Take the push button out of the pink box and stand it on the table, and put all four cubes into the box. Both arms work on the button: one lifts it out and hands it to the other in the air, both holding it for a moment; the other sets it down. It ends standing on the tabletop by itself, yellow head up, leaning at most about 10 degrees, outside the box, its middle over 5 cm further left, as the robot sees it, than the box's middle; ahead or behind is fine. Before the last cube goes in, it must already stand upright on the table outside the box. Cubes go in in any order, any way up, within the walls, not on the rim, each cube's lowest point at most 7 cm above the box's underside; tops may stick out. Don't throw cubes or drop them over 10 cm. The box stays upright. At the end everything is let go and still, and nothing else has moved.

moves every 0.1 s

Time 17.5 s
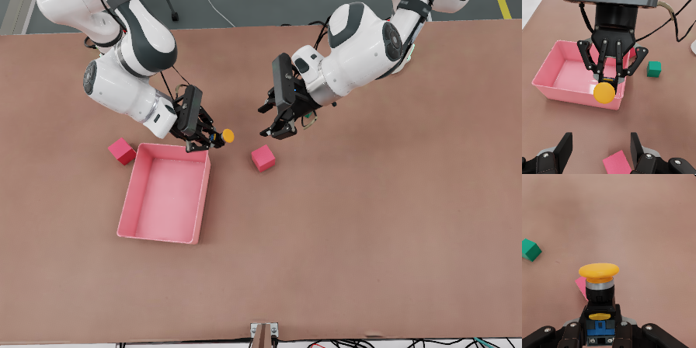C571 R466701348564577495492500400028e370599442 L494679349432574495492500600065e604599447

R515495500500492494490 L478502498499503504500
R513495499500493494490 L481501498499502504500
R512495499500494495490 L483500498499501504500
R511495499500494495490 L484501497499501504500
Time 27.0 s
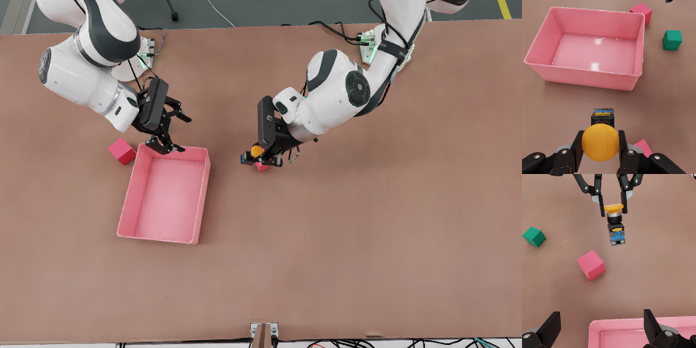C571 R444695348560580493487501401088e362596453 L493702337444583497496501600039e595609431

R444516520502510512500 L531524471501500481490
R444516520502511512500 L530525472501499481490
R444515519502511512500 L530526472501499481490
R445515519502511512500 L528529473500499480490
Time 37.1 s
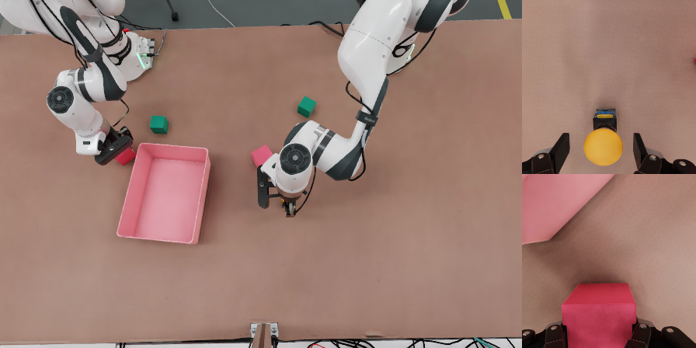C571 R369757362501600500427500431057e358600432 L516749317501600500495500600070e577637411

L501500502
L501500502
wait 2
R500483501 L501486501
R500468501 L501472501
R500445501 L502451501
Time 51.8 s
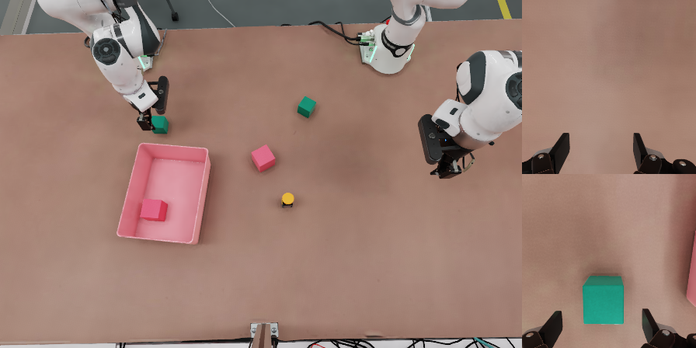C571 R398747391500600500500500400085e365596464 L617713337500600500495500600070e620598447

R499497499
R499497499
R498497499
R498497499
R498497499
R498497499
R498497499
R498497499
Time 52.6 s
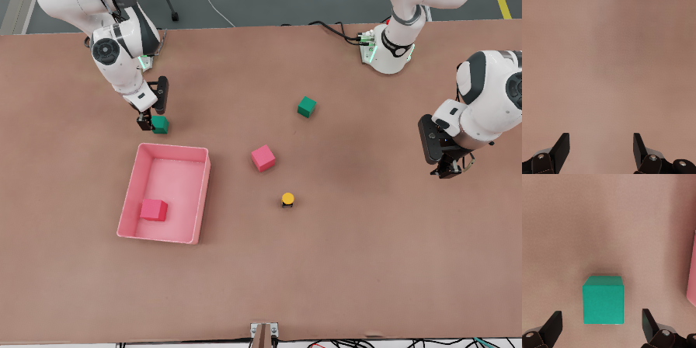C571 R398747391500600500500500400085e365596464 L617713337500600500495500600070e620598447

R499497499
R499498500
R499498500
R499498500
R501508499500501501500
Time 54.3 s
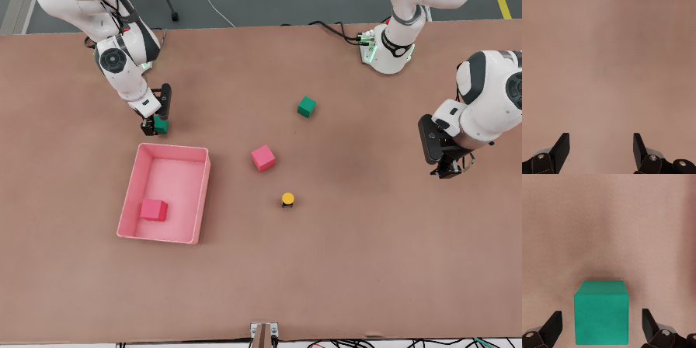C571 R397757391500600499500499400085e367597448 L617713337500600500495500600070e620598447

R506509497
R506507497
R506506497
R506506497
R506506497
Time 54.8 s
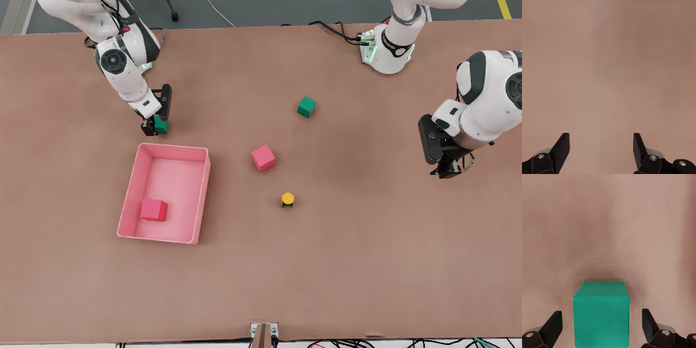C571 R397758391500600499500499400085e367597447 L617713337500600500495500600070e620598447

R506506497501502500460
R506506497501502500460
R506506497501501500460
R505506497502501500460
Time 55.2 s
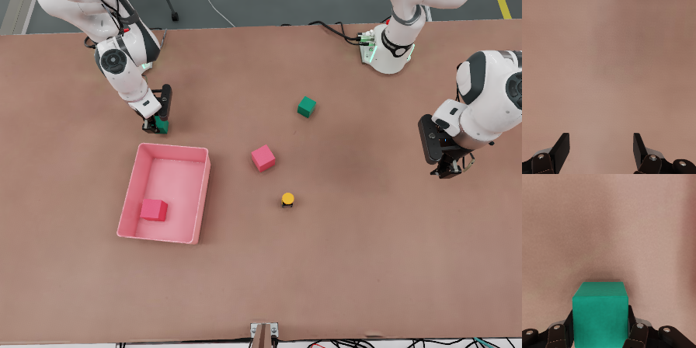C571 R397758391500600499499499400052e367597447 L617713337500600500495500600070e620598447

R505507498502501500460
R505507498502501500460
R505507498502501500460
R505507498502501500460
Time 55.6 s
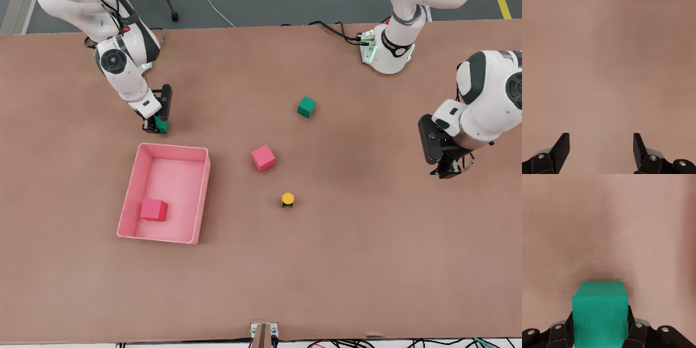C571 R397758391500600499499499400051e367597447 L617713337500600500495500600070e620598447

R505507498
R505507498
R504507499
R504507500
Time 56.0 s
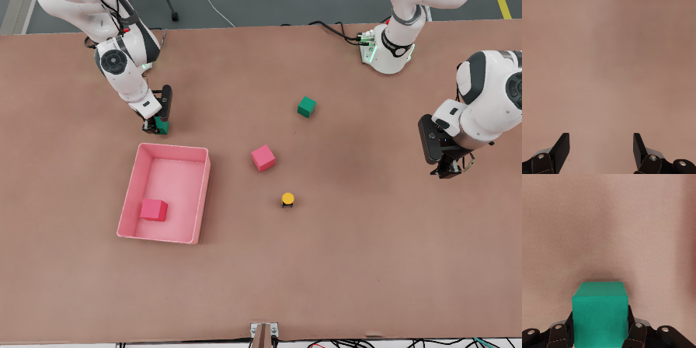C571 R397758390500600498499498400051e367597447 L617713337500600500495500600070e620598447

R504507500
R504507500
R504507500
R504507500
R504507500
R504507501
R504507501
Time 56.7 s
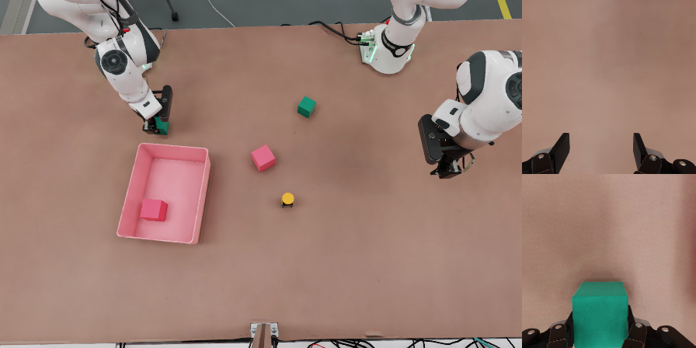C571 R397758390500600498499498400051e367597447 L617713337500600500495500600070e620598447

R503507502
R503490502
R503474502
R503451502
R502428500
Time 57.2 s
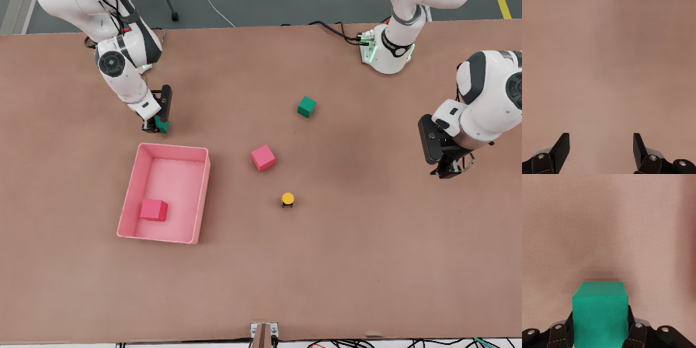C571 R398753390500600503497503400051e367597453 L617713337500600500495500600070e620598447

R502412498497499500490
R501428499496499500490
R501428500496499499490
R505436489
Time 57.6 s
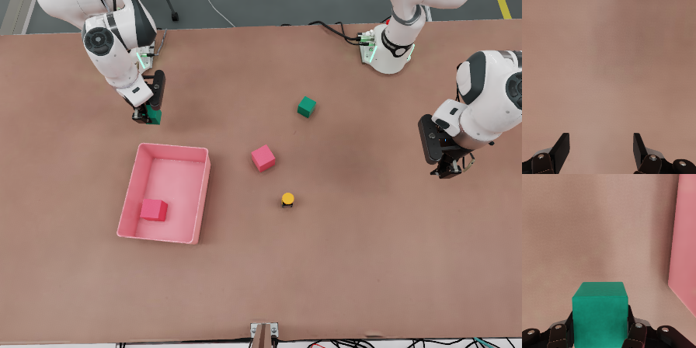C571 R398733388498600500497500400051e363597476 L617713337500600500495500600070e620598447

R511436476
R516451463
R516467456501500498490
R514482452
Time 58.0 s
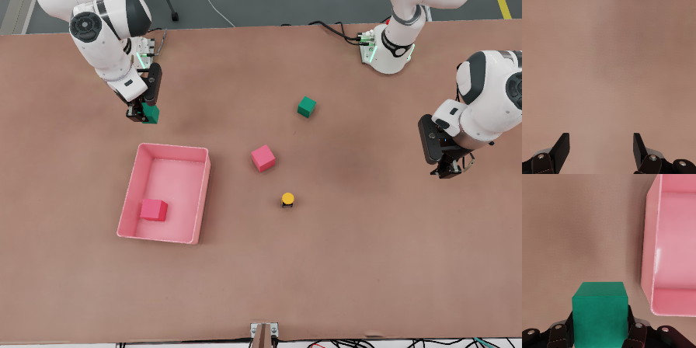C571 R403718379501600497497497400051e362598479 L617713337500600500495500600070e620598447

R510493463503500500490
R512499462504501501490
R513501459504501501490
R516500453503502501490
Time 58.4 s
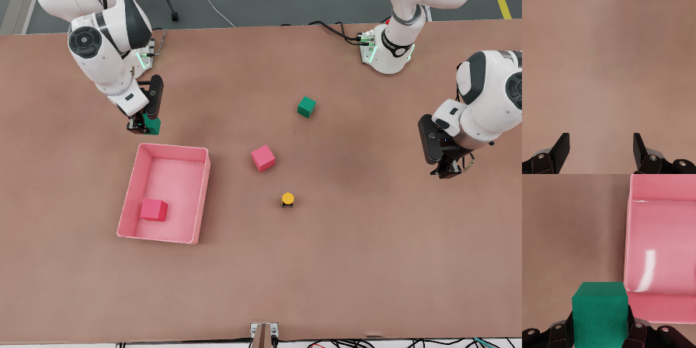C571 R405717368500600498497498400051e364596467 L617713337500600500495500600070e620598447

R514499461
R515499459
R516499458
R517498453
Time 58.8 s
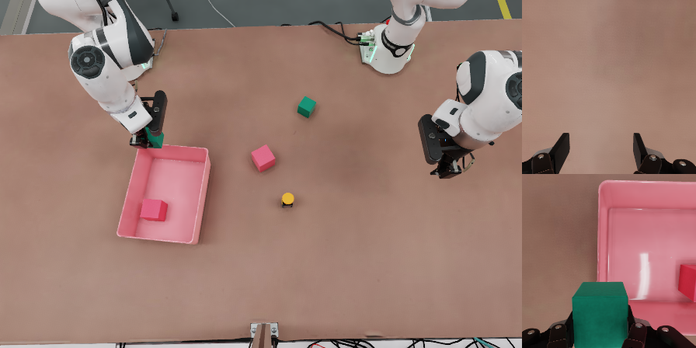C571 R409718356501600499496499400051e365596454 L617713337500600500495500600070e620598447

R515498462
R515498461
R515498459502502501490
R516497455
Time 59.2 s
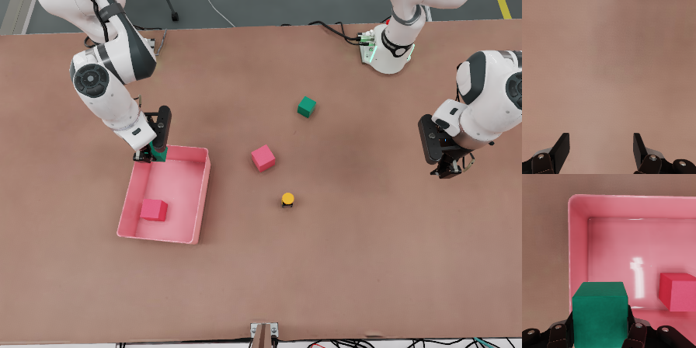C571 R413718345501600499495499400051e366598442 L617713337500600500495500600070e620598447

R514497463
R514498461
R514499458
R515498453
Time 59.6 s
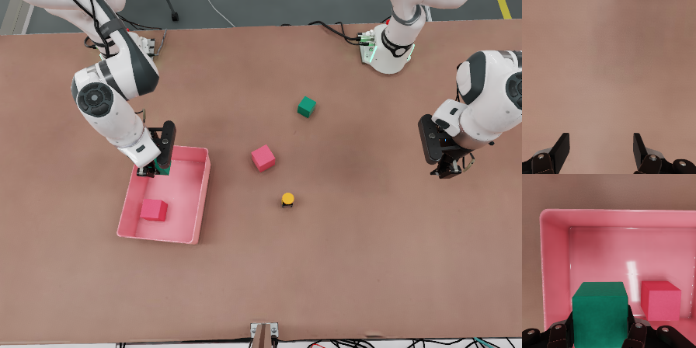C571 R417718334501600499494499400051e366601431 L617713337500600500495500600070e620598447

R513498462
R514502460502502501490
R515506459
R516508455
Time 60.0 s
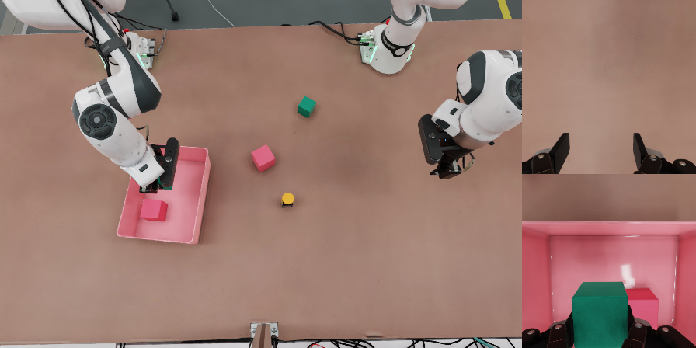C571 R421719323501600499493499400051e367606421 L617713337500600500495500600070e620598447

R515507464
R514516466
R513523468501501502490
R513529466
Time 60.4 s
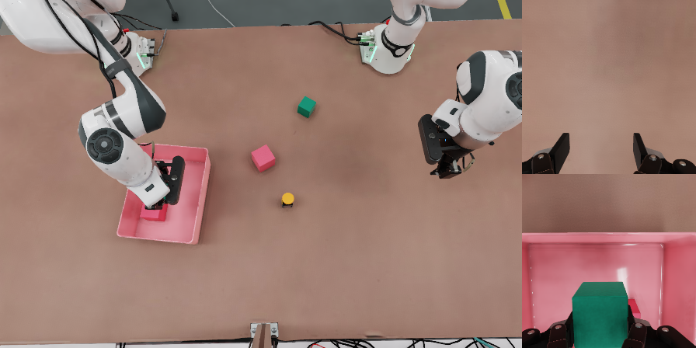C571 R424724314502600500493500400051e368613411 L617713337500600500495500600070e620598447

R512523473
R511528478
R509533482
R508537484
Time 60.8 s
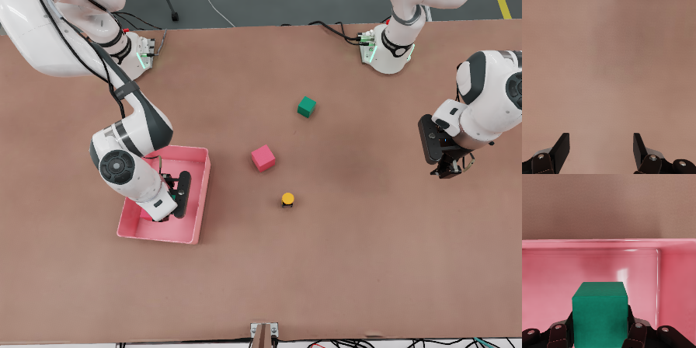C571 R426735308501600502492502400051e370621403 L617713337500600500495500600070e620598447

R507540487
R506538490
R506533492
R505521493
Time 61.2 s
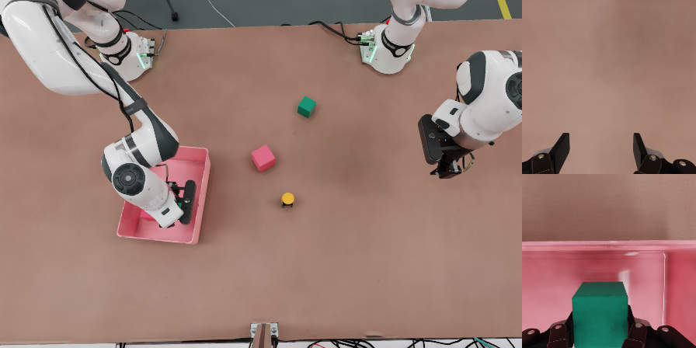C571 R427747307501600502492502400051e372626398 L617713337500600500495500600070e620598447

R505515494
R504511494
R504509495
R504509495
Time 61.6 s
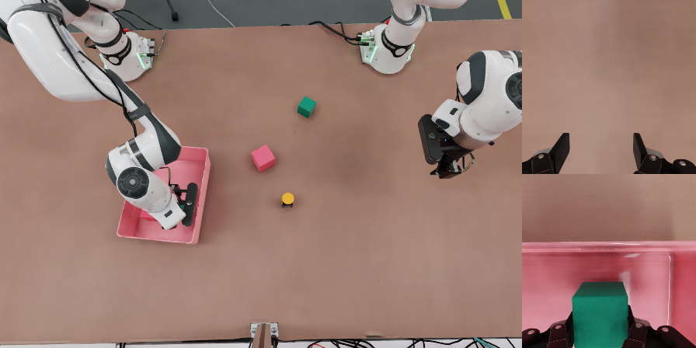C571 R427752307501600502492502400051e372629396 L617713337500600500495500600070e620598447

R504509495
R504505495
R503505495
R503505495
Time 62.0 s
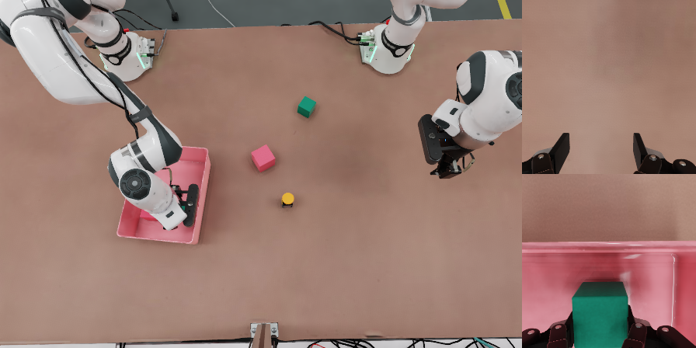C571 R427754307501600502492502400051e373630396 L617713337500600500495500600070e620598447

R503506495
R504505495
R504503495
R504502495
R504502495
R504502495
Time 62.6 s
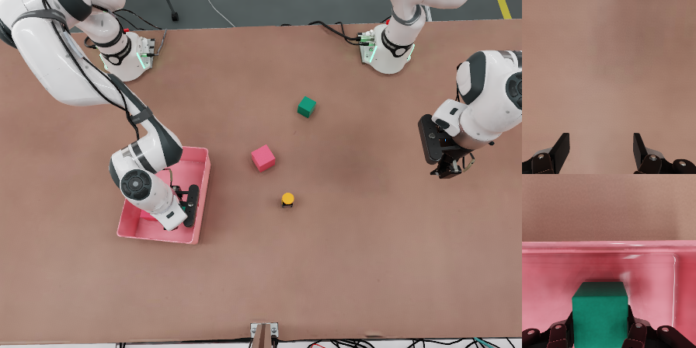C571 R427755307501600502492502400051e373631395 L617713337500600500495500600070e620598447

R504502495498501501523
R504502496498501501523
R503502497499500501523
R502502497499500501517
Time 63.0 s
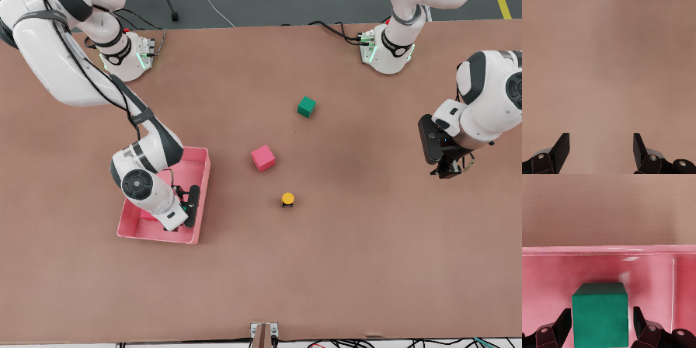C571 R427756306501600501492501400071e373631395 L617713337500600500495500600070e620598447

R502501497
R502500497
R502499497
R502499497
R502499498
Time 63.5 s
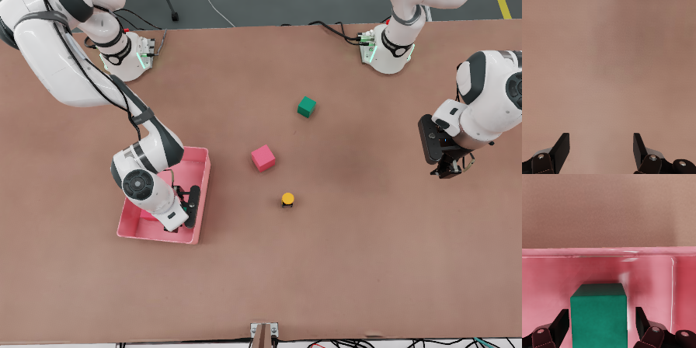C571 R428756306501600501492501400073e373631395 L617713337500600500495500600070e620598447

R501499498
hold
hold
hold
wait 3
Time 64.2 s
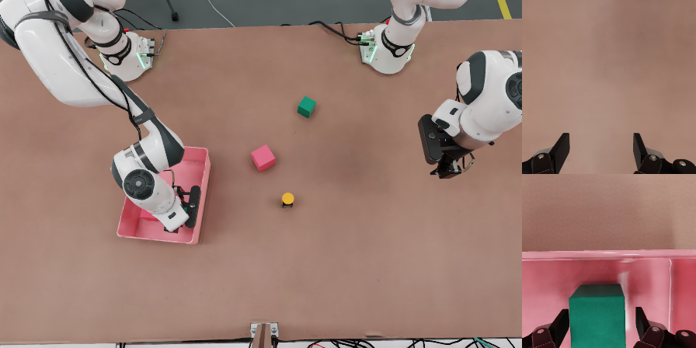C571 R428756305501600500492500400073e374631395 L617713337500600500495500600070e620598447

hold
hold
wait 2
R499485501
R500470501
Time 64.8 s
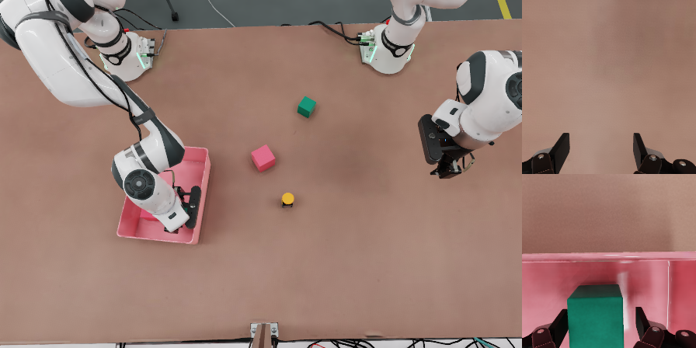C571 R428755305501600500491500400073e374631395 L617713337500600500495500600070e620598447

R500448503
R501429506
R509420515501496500505
R516418523502493499505
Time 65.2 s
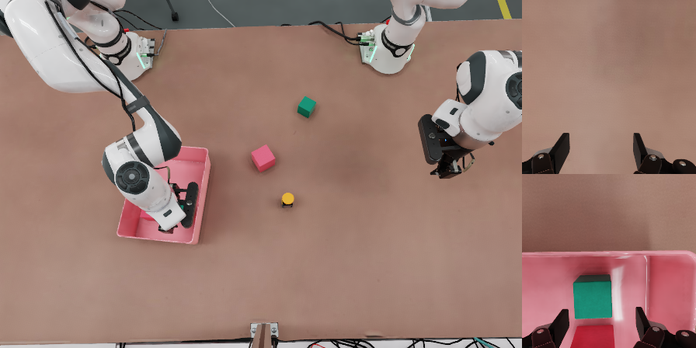C571 R429738303498600498493498400076e374625400 L617713337500600500495500600070e620598447

R525435532503491498511
R531453536503489498507
R533468538503489497506
R524483531504491497500
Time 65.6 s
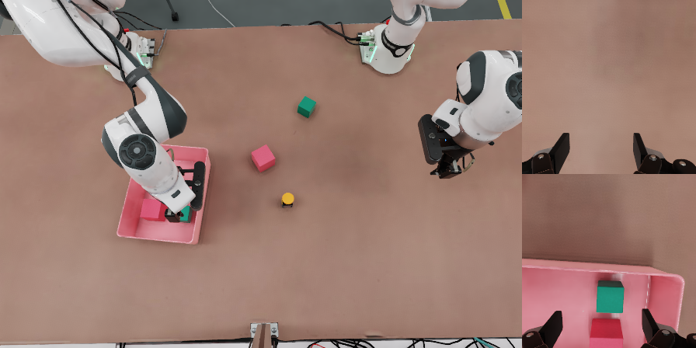C571 R438723309498600497501497400085e375619406 L617713337500600500495500600070e620598447

R524491533504491498500
R526494535504490498500
R533494540503489498500
R525494535503491498500
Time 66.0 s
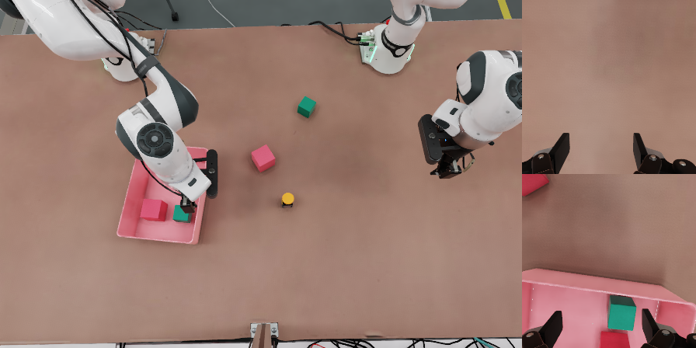C571 R445722315498600498507498400085e377618407 L617713337500600500495500600070e620598447

R526494536503491498500
R526494536502491499500
R530494538502489499500
R522494532502491499500
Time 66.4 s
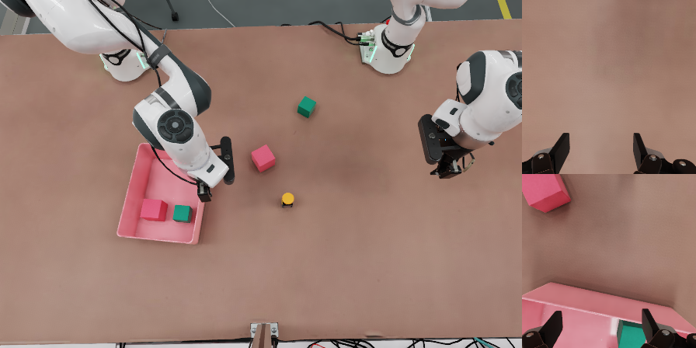C571 R456722324499600499516499401085e380618409 L617713337500600500495500600070e620598447

R523495533502490499500
R524495533502490499500
R528495536501489500500
R521495530501491500500
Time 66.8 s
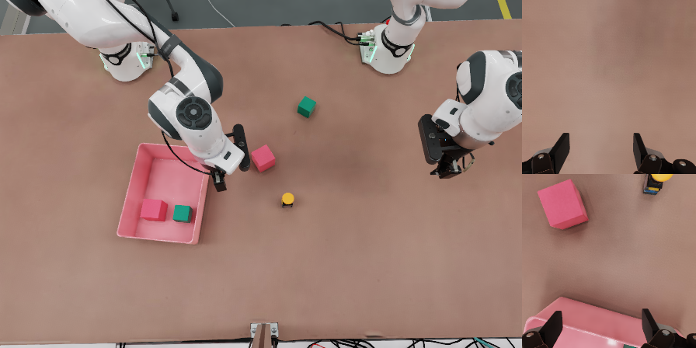C571 R464721330500600499522499402085e382618410 L617713337500600500495500600070e620598447

R522496531501490500500
R523497531501490500500
R527498534501488501500
R520499527501490501500
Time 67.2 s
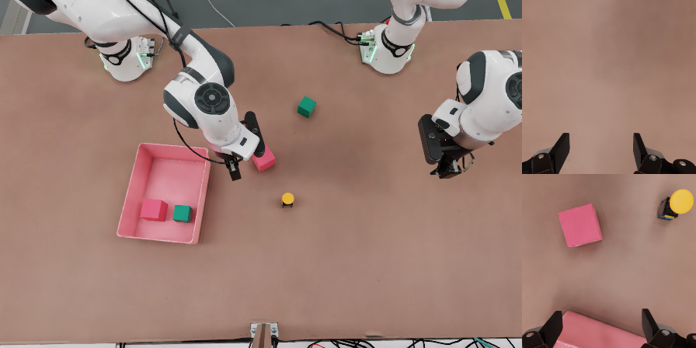C571 R474721339500600499530499405085e385618412 L617713337500600500495500600070e620598447

R522504528501490501500
R524509527501490500500
R529514529501489500500
R523512523501491500500
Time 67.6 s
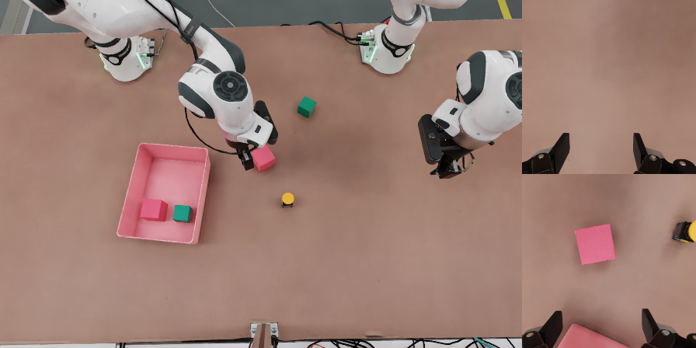C571 R481723347499600499538500407085e388618413 L617713337500600500495500600070e620598447

R524519521501490499500
R525524518501490499500
R527527518501490498500
R525529516501490498500
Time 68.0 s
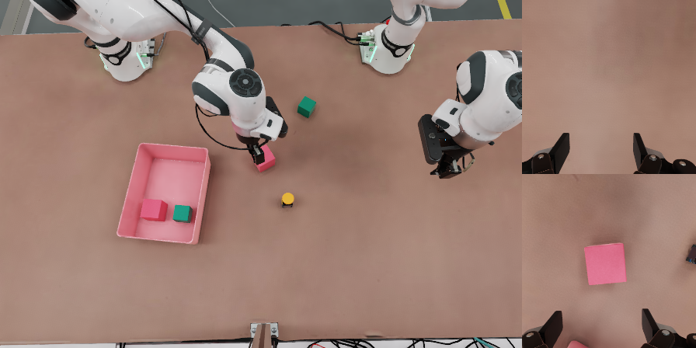C571 R486729352498600499544500410085e392621413 L617713337500600500495500600070e620598447

R522527513501490498500
R517523510501491498500
R514519507501492498500
R510511504501494498500
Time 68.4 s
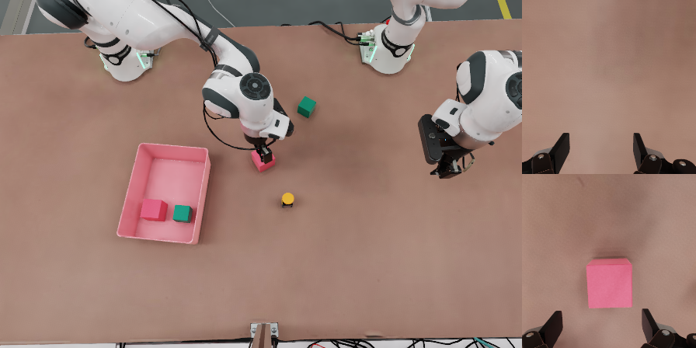C571 R491738356499600499550500413085e395625411 L617713337500600500495500600070e620598447

R508508503501495499500
R507507503501496499500
R507507503501497499500
R506508504501497499500
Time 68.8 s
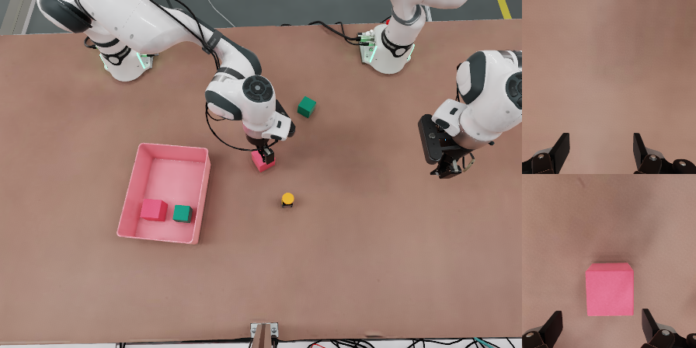C571 R492740357498600500551500414085e396627410 L617713337500600500495500600070e620598447

R506509503501497498500
R506509503501497498500
R506507502
R505504502
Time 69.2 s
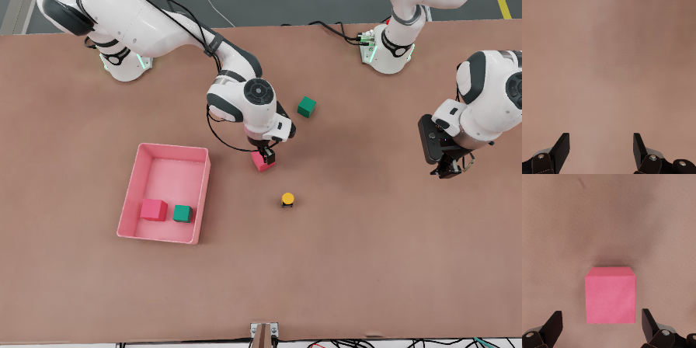C571 R493743357499600500551501414085e397628409 L617713337500600500495500600070e620598447

R504501501
R504500501
R503499501
R503499501
R503500501
R503500501
R503500501
R503500501
R503500501
R502500501
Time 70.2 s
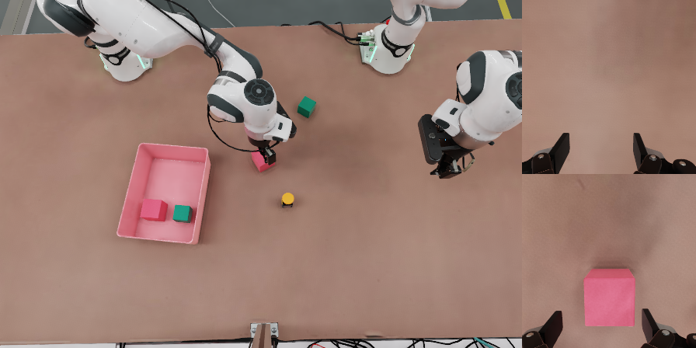C571 R494743357500600500552500415085e397628409 L617713337500600500495500600070e620598447

R502500501
R501500502
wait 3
R503510498500501500500
R506519496500503500500
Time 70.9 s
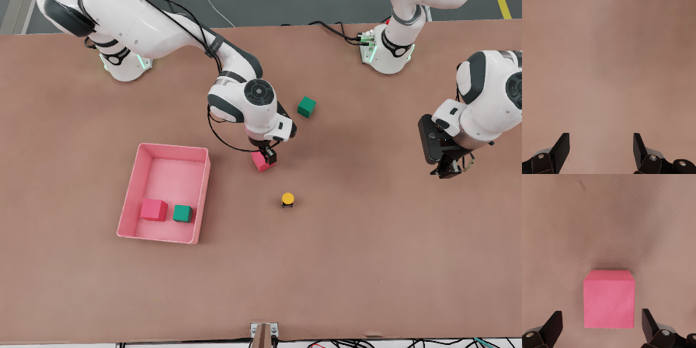C571 R494743357500600500553500415085e397629409 L617713337500600500495500600070e620598447

R507522494500503500500
R506525494500503500500
R504522495500503500500
R502519496499503500500
